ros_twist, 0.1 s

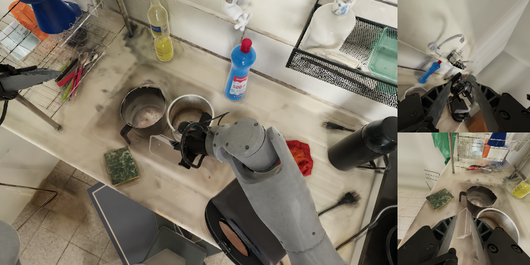R 362 118 242, -2 75 -66, 100 7 5, 23. L 297 323 458, 56 -83 6, -60 -35 72, 42. Camera 191 -45 867, 32 17 -93, 47 -89 0

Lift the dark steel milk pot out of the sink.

right_twist: {linear: {x: 0.036, y: 0.202, z: -0.162}, angular: {x: -0.37, y: -0.10, z: 0.71}}
right_gripper: {position: 0.028}
left_twist: {linear: {x: 0.000, y: 0.000, z: 0.000}, angular: {x: 0.00, y: 0.00, z: 0.00}}
left_gripper: {position: 0.042}
